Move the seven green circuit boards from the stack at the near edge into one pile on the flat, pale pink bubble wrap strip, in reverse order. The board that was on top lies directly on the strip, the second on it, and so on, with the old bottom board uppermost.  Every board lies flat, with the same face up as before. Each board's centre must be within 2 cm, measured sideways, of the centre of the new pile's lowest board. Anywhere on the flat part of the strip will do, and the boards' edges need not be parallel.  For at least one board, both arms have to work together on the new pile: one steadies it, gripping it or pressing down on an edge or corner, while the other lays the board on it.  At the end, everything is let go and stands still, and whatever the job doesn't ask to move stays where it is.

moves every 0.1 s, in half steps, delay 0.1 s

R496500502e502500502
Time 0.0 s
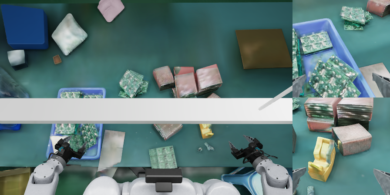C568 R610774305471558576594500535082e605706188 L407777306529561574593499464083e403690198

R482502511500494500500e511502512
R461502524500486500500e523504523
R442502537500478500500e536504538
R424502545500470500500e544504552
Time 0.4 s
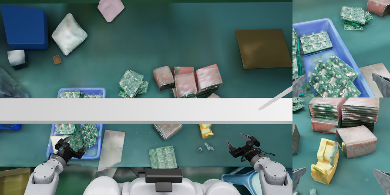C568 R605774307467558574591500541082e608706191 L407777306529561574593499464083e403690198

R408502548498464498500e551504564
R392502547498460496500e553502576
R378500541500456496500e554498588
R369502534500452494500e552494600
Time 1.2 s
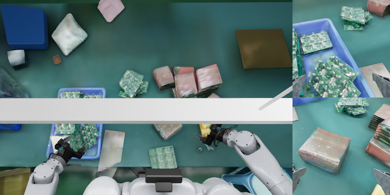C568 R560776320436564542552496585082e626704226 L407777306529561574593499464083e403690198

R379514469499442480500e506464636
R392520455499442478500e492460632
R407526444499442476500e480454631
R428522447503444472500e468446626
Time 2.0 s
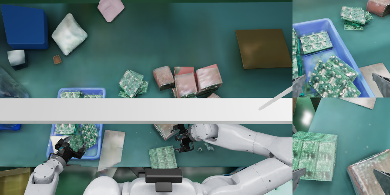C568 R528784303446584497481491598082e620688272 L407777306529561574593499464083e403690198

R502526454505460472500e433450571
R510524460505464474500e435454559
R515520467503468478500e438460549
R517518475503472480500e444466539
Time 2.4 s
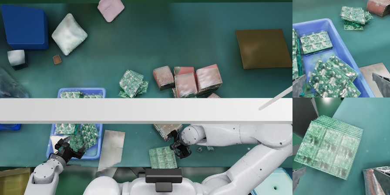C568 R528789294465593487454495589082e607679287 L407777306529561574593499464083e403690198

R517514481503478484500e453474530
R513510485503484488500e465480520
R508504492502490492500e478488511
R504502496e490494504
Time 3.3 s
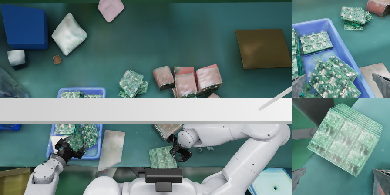C568 R531792290479597484439500579082e597673293 L407777306529561574593499464083e403690198

R506516498500512500460 L518502493489502488460
R506522494500516500462 L524502493487502489460
R506522494500516500481 L522502495489502488475
R506522492498514498493 L526502493489502486487
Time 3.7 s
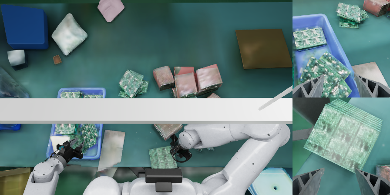C568 R532795290479597487445499584034e598675293 L411777305534563569593489464033e402689199

R506522492498514498500 L522502493487502489500
R506522494500514500500 L522502493487502489500
R508522494500516500500 L524500493489502488500
R508522492498516500500 L524502493489502488500
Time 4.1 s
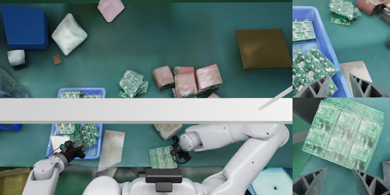C568 R534800289478597489454499589031e600679294 L415778303541566563591478465025e401689201

R508522492498514500500 L524502493489502486500
R508522494500514498500 L524502493489502486500
R508522496500516498500 L520504493487502489500
R506522494498516500500 L522502493487502489500
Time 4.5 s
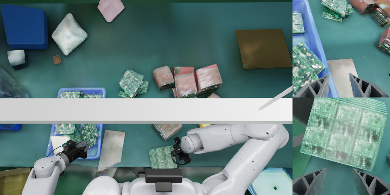C568 R535804288478597492463500593031e602684293 L420778301548566557588466466025e400689203

R508522496500516500500 L522502493489502488500
R508522496500516498500 L522502493489502486500
R508522494498514498500 L520504493487502487500
R508522496500514500500 L518504493487502489500
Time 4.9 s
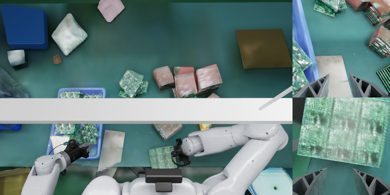C568 R536808287478597494473500596031e604688293 L425779300555566551584455468025e398689205

R508522496500516500500 L518502495489502488500
R508522494498516500500 L516502495489502488500
R508522496500514498500 L514502493487502489500
R502518498500510498500 L514502495487502487500
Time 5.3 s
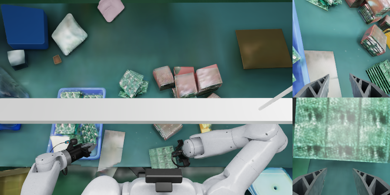C568 R537812287477597496481500598031e606692292 L428779299560565546580447471025e396690208

R494512496 L512502497489502486500
R486506497 L510502496487502489500
R478502495 L510504494487502489500
R474500495 L510502498489502488500
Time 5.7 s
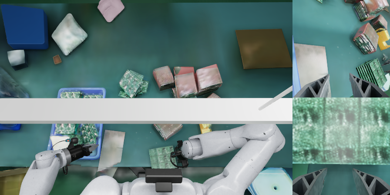C568 R536814286478598497486500599031e605696293 L431779298568563538573436475025e394691213

R474500495 L510502496487502487500
R476500495 L508502496487500487500
R476502495 L506504496487500489500
R474502495 L508504496487502489500
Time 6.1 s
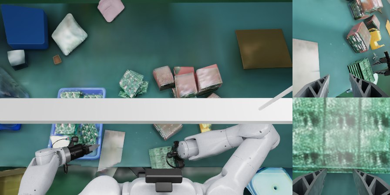C568 R531814285478598497486500599031e602698295 L433779297574559533567428481025e392692217

R474502495 L508504496487502487500
R476500495 L506504496487502487500
R476500495 L504504496487502489500
R492496498 L506502498487502489500
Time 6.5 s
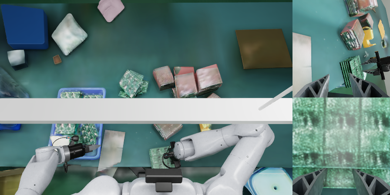C568 R527814285478598497486500599031e600700297 L434779297579555528560421485025e391693221

R508492502 L506502496487502489500
R512492501 L502504498492500492500
R510490502 L502504498494500492500
R512490501 L504502496492500490500
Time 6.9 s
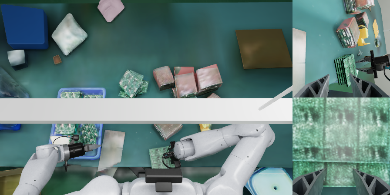C568 R527813285478598497486500599031e600699297 L435779296583551523554416491025e390694225

R512490501 L504502496492500492500
R512492501 L504502496492502494500
R510492502 L504502498492502492500
R510492502 L502502498494500492500
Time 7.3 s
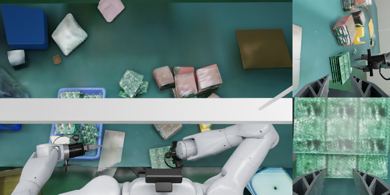C568 R530811285478598497486500599031e602697295 L436779296586547520548413495025e389695229

R508492502 L502504496494500494500
R508494500 L502502496494500496500
R508494500 L502502498494500496500
R506494500 L502502498496500494500
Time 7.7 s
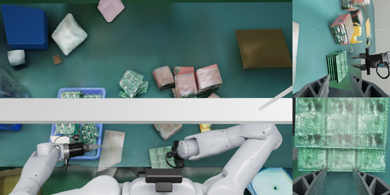C568 R531810286478598497486500599031e603695294 L436779296588544518545411498025e388696231

R506494502 L502502498496502494500
R506494500 L502502498494502496500
R506494500
R504496500 L502502498496500496500
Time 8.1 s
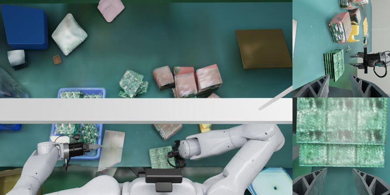C568 R533809286478598497486500599031e605694293 L437779295589542516542409501025e388697233

R506496500 L502500498496500494500
R506494500 L502502498496500494500
R506494500 L502502498496500496500
R506494500 L502502498494500496500
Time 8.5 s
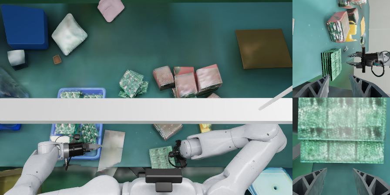C568 R534809286478598497486500599031e605693292 L437779295591539515539408503025e388697235

R506494500 L502502498494500496500
R502496500
hold
hold
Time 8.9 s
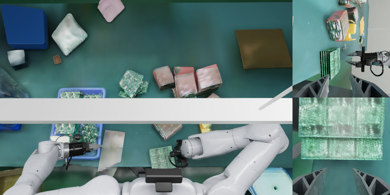C568 R535808286478598497486500599031e606692291 L437779295591538514538408506025e388698237

hold
L508508498500502500500e500502508
L532526495502506500500e499506522
L564550491506512502500e498516540
L597566482506514502500e500526554
L623578471504512500500e505536562
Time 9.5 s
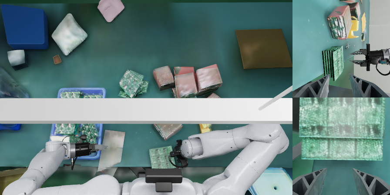C568 R535808286478598497486500599031e606692291 L446787294591539511539408501025e388700242

L640580460504508498500e509550566
L652576447500504496500e515560563
L651566437494498494500e520568555
L641552438492494494500e524568543
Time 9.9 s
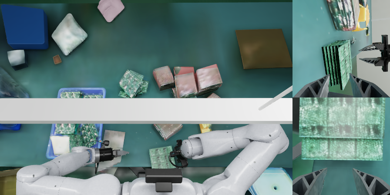C568 R535808286478598497486500599031e606692291 L473803288592539510539408497025e390710254

L621538441490492496500e523564531
L592524450492492496500e521550519
L557510467494494496500e513532511
L523502485e506512504
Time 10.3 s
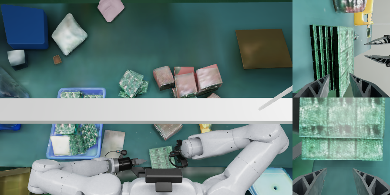C568 R535808286478598497486500599031e606692291 L495811278592538514537407504025e394721260

L506500496
hold
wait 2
L504508502
L508516502500502500500
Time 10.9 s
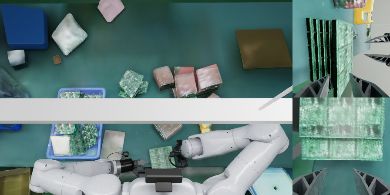C568 R535808286478598497486500599031e606692291 L497811277592537514537407506025e395723261

L512520503
L512518505500502500500
L516510505
L520504505
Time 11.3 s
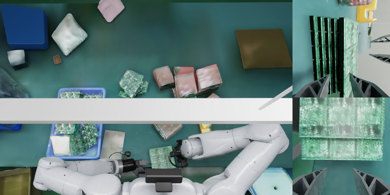C568 R535808286478598497486500599031e606692291 L499815277592538512537407505025e397726263

L514500503
L514498503
L516500505
L516498505
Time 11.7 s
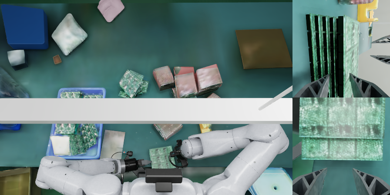C568 R535808286478598497486500599031e606692291 L502815277592538512537407505025e398727264

L514498503
L512500503
L508492504502500492500
L504484504503500484500
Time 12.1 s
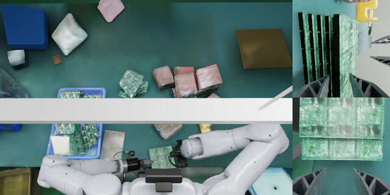C568 R535808286478598497486500599031e606692291 L505815278592536512536407505025e399729265

L498486502503500484500
L500486502503500484500
L500486502503500482475
L500486502503500482475
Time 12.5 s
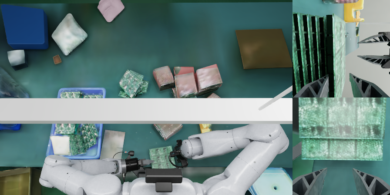C568 R535808286478598497486500599031e606692291 L505812278596526513526403504025e400730265

L500488502502500490489
L500488502502500496494
L500488504502500498494
L500494504500500500494
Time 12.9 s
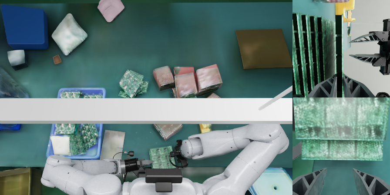C568 R535808286478598497486500599031e606692291 L505809277598518513517402503007e401732265

L500496506
L500498506
L498498506
L498498504
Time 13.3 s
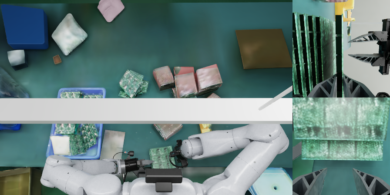C568 R535808286478598497486500599031e606692291 L505808277598518513517402503007e400732265

hold
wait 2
L500496506500496498494e500500498
L497488518498484496494e495502488
L490482534494468492494e493502476
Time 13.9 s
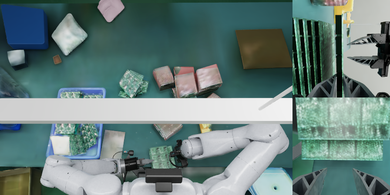C568 R535808286478598497486500599031e606692291 L505807280597517516517401503007e400732264

L476478547489456488494e488502464
L458482556488444491494e486500457
L435488561488436495494e484494453
L412498554486432501494e484490449
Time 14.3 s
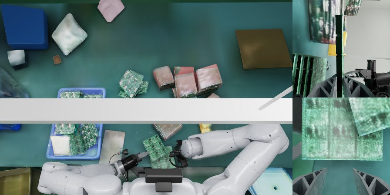C568 R535808286478598497486500599031e606692291 L500804290589513543508401512007e398732259

L392510545484432507494e482484449
L379520527482434511494e484480453
L372526510483438517494e484478457
L378526493483446519494e486476463
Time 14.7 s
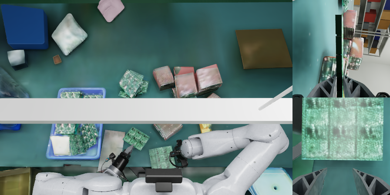C568 R535808286478598497486500599031e606692291 L474806302551524583503403526007e395728248

L389524483483456519494e489476468
L407520476485466519494e491478476
L431514477487474515494e493482484
L461508482492486508494e496490490
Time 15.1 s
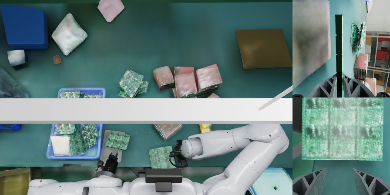C568 R535808286478598497486500599031e606692291 L453810300520538590506408538007e392724242

L488502491498496504494e498496496
L496502496
hold
hold
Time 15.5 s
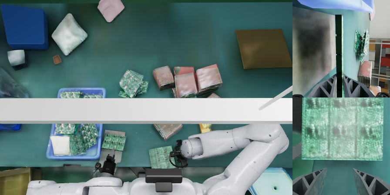C568 R535808286478598497486500599031e606692291 L449811299515540590507408540007e392723242

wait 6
R502508498 L500508498
R504516496 L500514498
R506522498 L502516500
R506522498 L502516500
R506522496 L502516500
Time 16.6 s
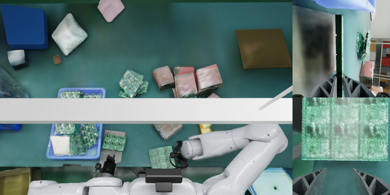C568 R535810285478597497486500599031e606693291 L449813298515540590507409540007e393724241

R506522496 L500514500e505510482
R506520496 L500516500492500500518e501500482
R506520496 L498518494486498503518
R500516498 L500510496488500501513
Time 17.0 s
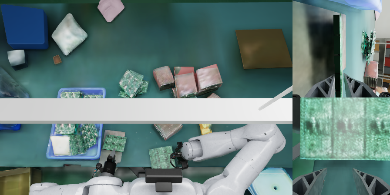C568 R536814284478597497486500599031e606696292 L449817298515544589508410543016e393726239

R494512498 L500508498492500500500
R486506501 L498506502494500502500
R482504499 L500508500492500502500
R480502499502502500500 L500512500488500501500
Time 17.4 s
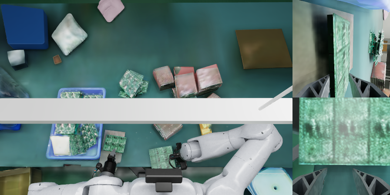C568 R535816283478597496486500599031e604698293 L449819297514550585509413549023e392724240

R480502497500504500500 L500514498486500501500e498492492
R480502495500504500500 L500510500492500500500e499500488
R480502495500504500500 L500508500
R480502493500504500500 L500506492
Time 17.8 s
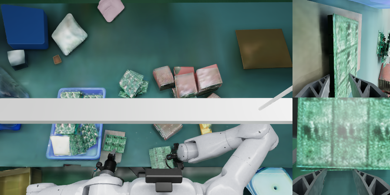C568 R531816283478597497490500599031e603701295 L449821297514556582509417555023e392723239

R478500495500504500500 L497502486
R478500493500504500500 L497502482
R478500495500504500500 L497502480
R478500493500504500500 L497502482
